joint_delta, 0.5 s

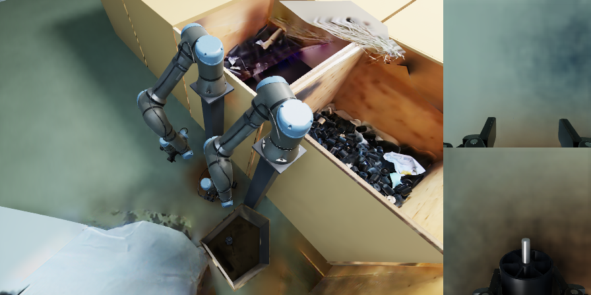R joints 65 -235 -38 -14 90 -54, -161 -9 69, 24 -12 -96, -46 86 -22, 48. L joints 78 -222 -62 8 90 62, -254 425 156, 12 1 -99, 96 27 11, 64. Camera -449 -400 1674, 31 38 -87, 78 -63 0

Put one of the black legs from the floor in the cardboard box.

R450668167654520561460 L500500500500500500499
